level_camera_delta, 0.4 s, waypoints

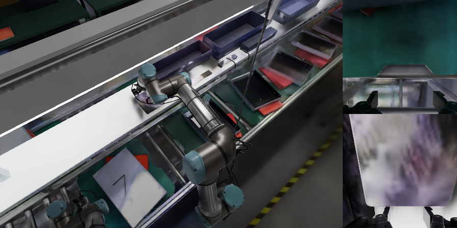R -188 900 714, -26 91 34, -79 0 -62, 55. L -515 1224 57, 0 100 0, 61 0 -79, 87. Camera 1269, 0 86 52, 100 0 0

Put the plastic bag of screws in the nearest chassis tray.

R544499445500501500499 L500500500500500500499
